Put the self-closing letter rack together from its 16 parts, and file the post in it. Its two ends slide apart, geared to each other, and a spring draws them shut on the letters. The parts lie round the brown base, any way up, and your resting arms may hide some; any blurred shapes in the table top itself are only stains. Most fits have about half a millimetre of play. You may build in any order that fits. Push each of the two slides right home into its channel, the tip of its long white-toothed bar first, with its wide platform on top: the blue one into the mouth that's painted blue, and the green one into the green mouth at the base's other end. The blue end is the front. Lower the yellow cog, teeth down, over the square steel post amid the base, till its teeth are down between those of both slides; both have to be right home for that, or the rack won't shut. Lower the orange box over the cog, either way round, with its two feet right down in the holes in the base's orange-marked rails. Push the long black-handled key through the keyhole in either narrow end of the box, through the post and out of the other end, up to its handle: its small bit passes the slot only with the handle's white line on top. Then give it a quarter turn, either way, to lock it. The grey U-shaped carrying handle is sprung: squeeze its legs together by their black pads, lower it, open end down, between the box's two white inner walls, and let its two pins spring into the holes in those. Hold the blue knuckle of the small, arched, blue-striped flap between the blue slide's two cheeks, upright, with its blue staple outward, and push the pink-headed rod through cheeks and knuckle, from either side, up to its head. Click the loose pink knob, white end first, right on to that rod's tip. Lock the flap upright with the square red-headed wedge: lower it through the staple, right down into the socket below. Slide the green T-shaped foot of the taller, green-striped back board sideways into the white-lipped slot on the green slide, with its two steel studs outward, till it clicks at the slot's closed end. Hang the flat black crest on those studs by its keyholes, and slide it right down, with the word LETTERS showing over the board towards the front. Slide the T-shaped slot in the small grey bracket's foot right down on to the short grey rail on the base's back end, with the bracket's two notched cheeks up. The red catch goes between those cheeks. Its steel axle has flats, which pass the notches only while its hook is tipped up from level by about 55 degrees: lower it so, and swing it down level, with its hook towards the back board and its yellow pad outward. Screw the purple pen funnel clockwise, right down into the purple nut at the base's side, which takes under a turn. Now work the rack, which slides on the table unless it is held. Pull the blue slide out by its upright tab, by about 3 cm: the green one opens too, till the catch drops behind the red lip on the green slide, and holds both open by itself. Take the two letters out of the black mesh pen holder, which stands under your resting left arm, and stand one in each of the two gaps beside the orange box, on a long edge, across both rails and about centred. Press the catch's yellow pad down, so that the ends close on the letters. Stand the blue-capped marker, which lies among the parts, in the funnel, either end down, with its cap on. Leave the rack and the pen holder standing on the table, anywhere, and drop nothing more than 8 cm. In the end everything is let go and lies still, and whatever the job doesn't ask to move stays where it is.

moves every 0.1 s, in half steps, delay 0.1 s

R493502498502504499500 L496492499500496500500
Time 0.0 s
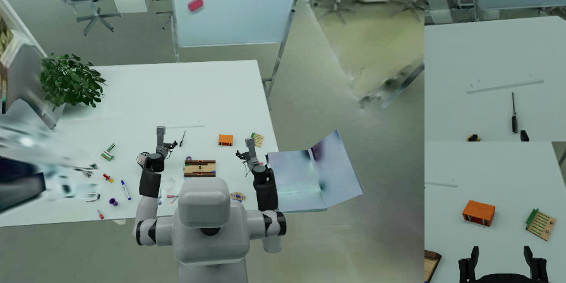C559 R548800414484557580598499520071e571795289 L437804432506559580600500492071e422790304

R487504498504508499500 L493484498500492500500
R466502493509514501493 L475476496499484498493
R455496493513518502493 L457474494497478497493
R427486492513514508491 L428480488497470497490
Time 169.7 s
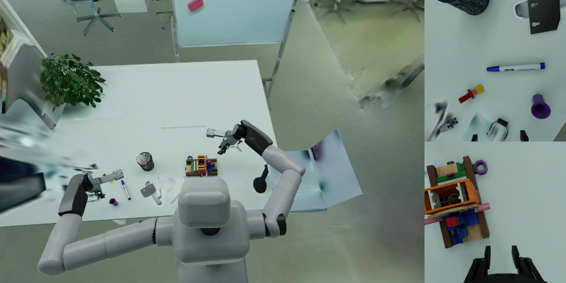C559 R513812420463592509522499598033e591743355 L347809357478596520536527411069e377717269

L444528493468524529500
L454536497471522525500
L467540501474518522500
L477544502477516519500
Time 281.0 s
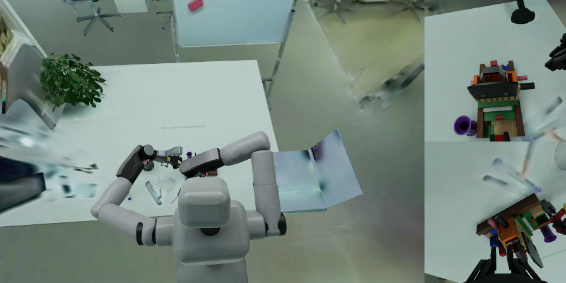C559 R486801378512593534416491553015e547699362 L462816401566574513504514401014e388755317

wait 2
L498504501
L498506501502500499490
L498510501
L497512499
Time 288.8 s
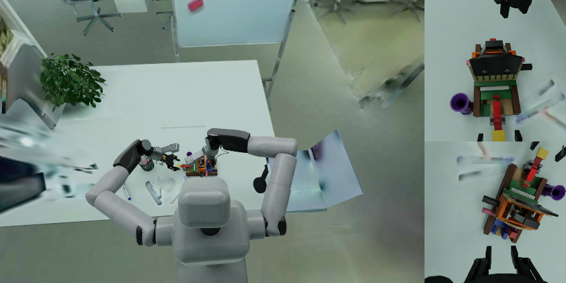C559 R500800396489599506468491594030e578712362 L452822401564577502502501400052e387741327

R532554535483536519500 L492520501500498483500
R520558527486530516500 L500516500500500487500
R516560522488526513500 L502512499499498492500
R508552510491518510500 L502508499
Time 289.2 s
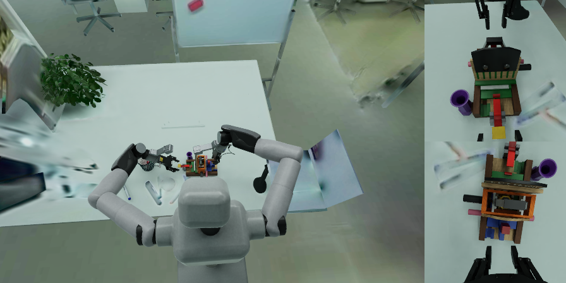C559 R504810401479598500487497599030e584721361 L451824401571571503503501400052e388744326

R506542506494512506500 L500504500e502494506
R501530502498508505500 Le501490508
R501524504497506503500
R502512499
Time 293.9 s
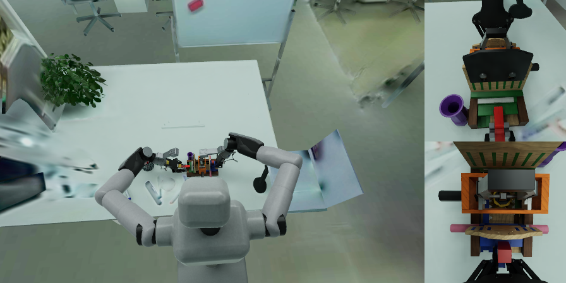C559 R508828402472596498495500600010e587733360 L459833401572569503503501400030e392747330

R525502504 L491502503
R527502503 L491502503
R525502504 L491502503
R520502503 L491502503
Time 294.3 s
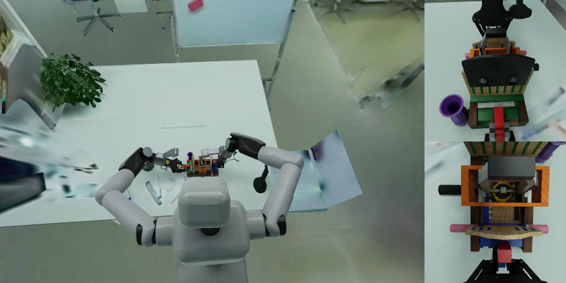C559 R511828402472596498495500600010e588733359 L459833401572569503503501400030e392747330

R517502505 L491502503
R514502503 L491502503
R512502504 L491502503
R512502504 L491502503
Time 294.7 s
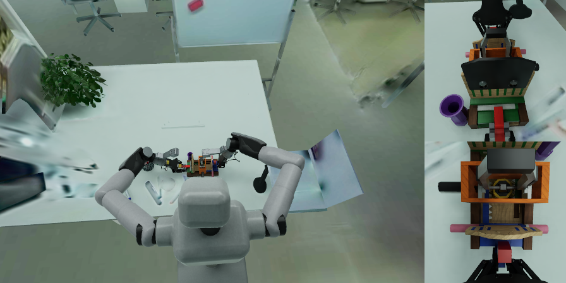C559 R511828402472596498495501600010e588733359 L459833401572569503503501400030e392747330

R512500504 L491502503
R512500504 L491502503
R510502505 L491502503
R503502503 L491502503
R497502503 L491502503
R497500503 L491502503
R492500503 L491502503
R486502503 L491502503
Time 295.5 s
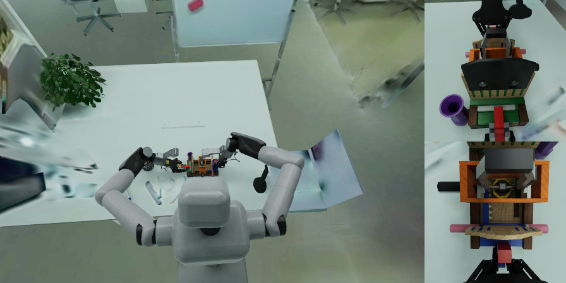C559 R511828402473596498496501600010e588733359 L459833401572569503503501400030e392747330

R488502502 L491502503
R491500503 L491502503
R494500502 L491502503
R494500502 L491502503
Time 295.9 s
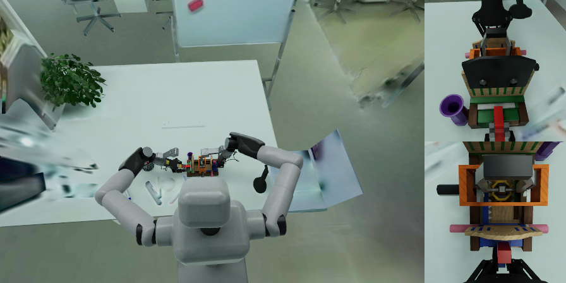C559 R510828402474596498496501600010e587733359 L459833401572569503503501400030e392747330

R494500502 L491502503
R494500502 L491502503
R494500502 L491502503
R494500502 L491502503
R494500502 L491502503
R494500502503500501523 L492502503499498503523
R494500502501500502523 L492502503499498503523
R496500499500500500518 L492500503500500500520
R496496501 L498498501502500499505
R494496502
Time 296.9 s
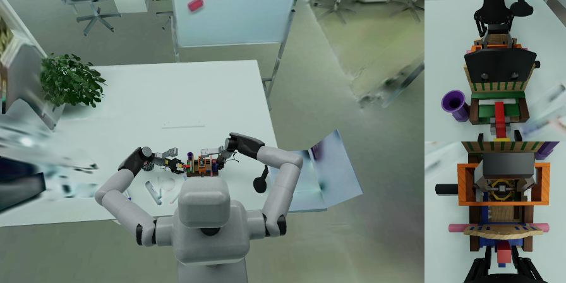C559 R510829402474597498497501600031e587733360 L458833401572570503504501400051e392747330

R496496501
R496498501
hold
hold
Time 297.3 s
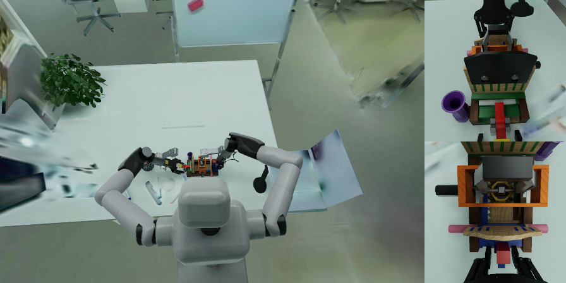C559 R510829403474597499497501600031e587733360 L458833401572570503504501400051e392747330

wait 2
R503488501 L493492498
R507476502 L485482499
R511466500 L473472501
R513462500 L467464501
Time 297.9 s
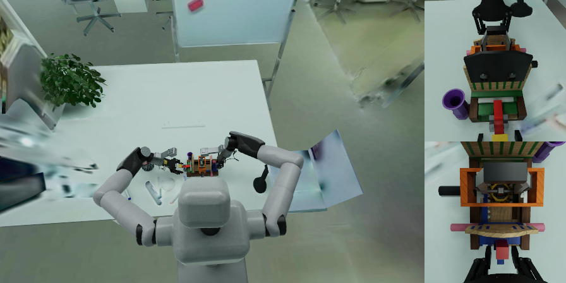C559 R511825403474597499496501600031e588731359 L455831400571570503504500400051e390746329

R511466500 L469460503
R509474501 L475460503501496497500
R506484500 L484458502501492496500
R504490499 L485458499501488496500
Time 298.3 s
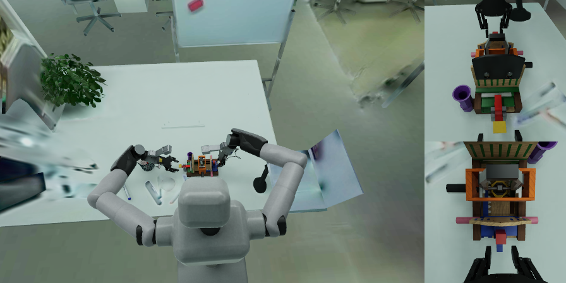C559 R512820403474596499496500600031e590728359 L450824400572569505506501400051e387742325

R503496497 L476444498504482492494
R503498497 L466432493505476490494
L447422487506466487491
L436414483507458483494
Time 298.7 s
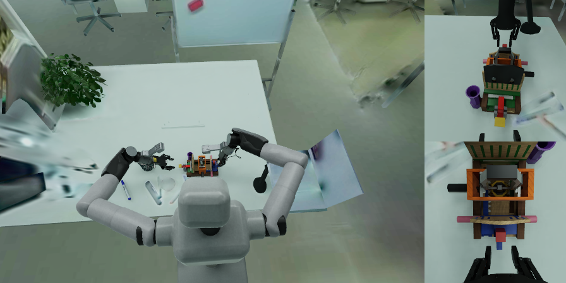C559 R512819403474596499496500600031e590728358 L443810400575563521525502403045e380736311

L425424476506452481491
L421436471504450482494
L421450469504450482492
L421458471506450481494
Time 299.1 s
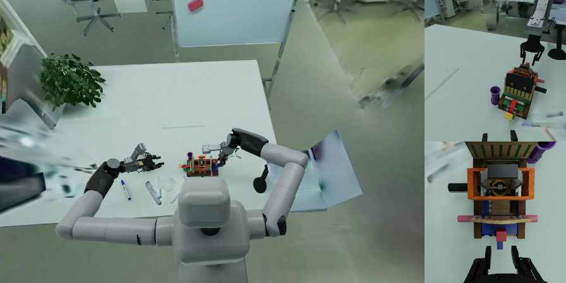C559 R512819403474596499497500600031e590728358 L429797397571552547554501416036e374728292

L423474470506450481492
L424482472504450482494
L427492475503450480495
L430498478505450479500
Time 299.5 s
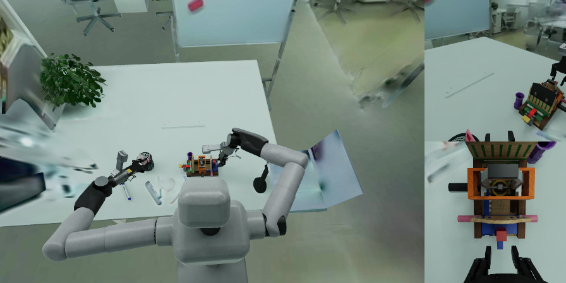C559 R512819403474596499497500600031e590728358 L411789392553538576583494445028e375720276

L439514484504454482500
L445522488502456482500
L456532497503462484500
L466540500503466486500
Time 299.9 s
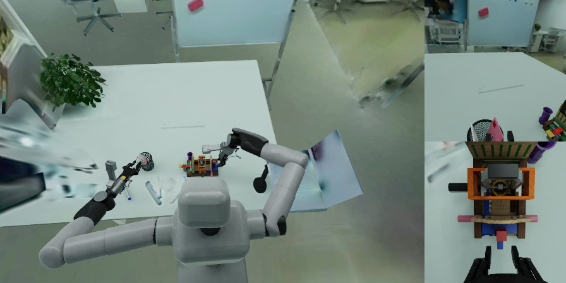C559 R512819403474596499497500600031e590728358 L398792391529529591595484475027e375718273

L479548507502472487500
L486552514500476487500
L495546515501482491500
L502538512500488494500
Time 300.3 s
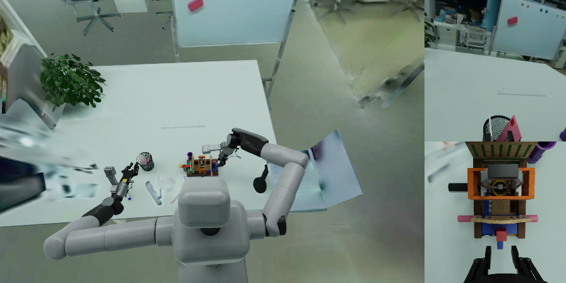C559 R512819403474596499497500600031e590728358 L394799393515525596597478491027e374722279

L503530509499494496500
L503524509499496498500
L502516506
L503508501
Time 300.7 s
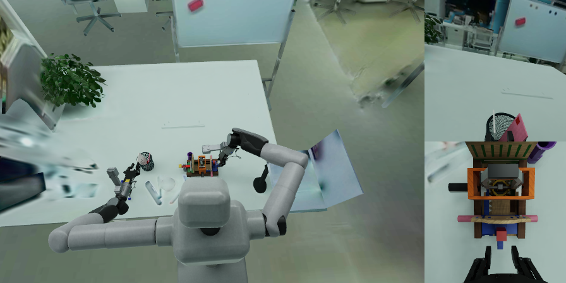C559 R512819403474596499497500600031e590728358 L394804395510525596597476496027e374726284

hold
hold
L498512511
L497518522501498502500
L499516522
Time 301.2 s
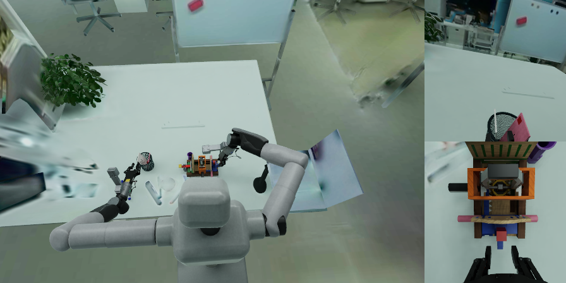C559 R512819403474596499497500600031e590728358 L393806397510525596597476497027e374727286

L502514518
L500510517500498500500
L502508516
L501504515
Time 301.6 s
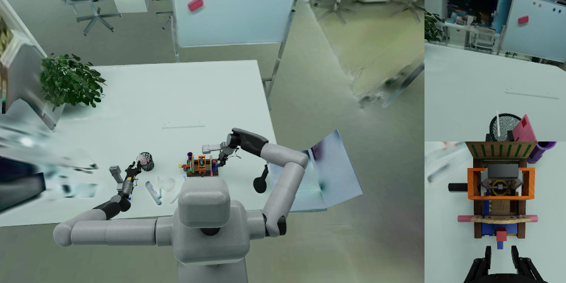C559 R512819403474596499497500600031e590728358 L393808401508525597597477497027e374730290

L501504515
L504502516
L504502516
L502500512
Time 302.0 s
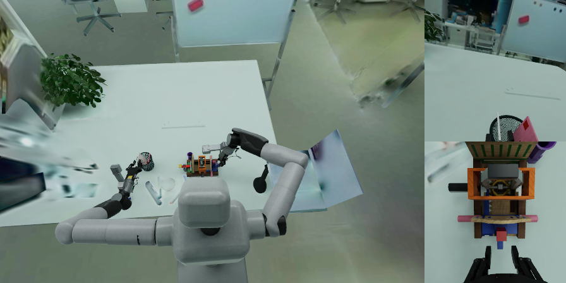C559 R512819403474596499497500600031e590728358 L393809403508525597597477497027e374731291

L500500506
L501498504500500500474
L501498502500500500474
L501498502502500499485
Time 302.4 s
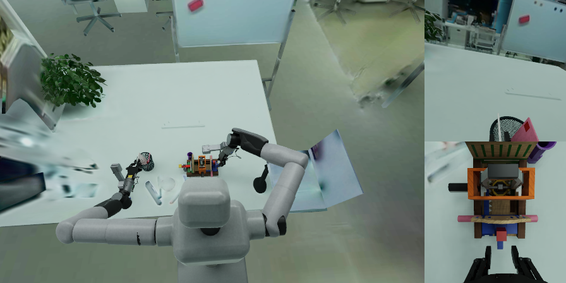C559 R512819403474596499497500600031e590728358 L393809403508525597597477498009e374731292

hold
hold
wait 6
R507498502498504501500 L498488501
R514496503499508503500 L496476501
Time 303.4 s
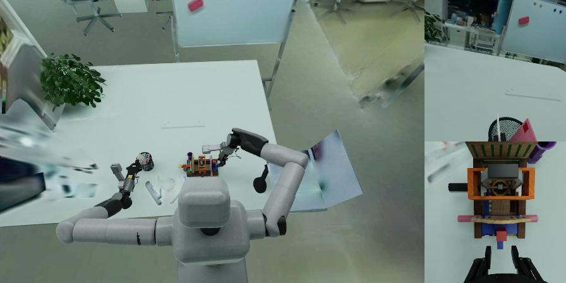C559 R513819403474596498497501600031e592728357 L394809403509525597597476497003e374731291

R535486509497514503500 L492458501
R554482508495520504500 L492448501
R558480513497522503500 L490440502
R553480513497520503500 L490436502
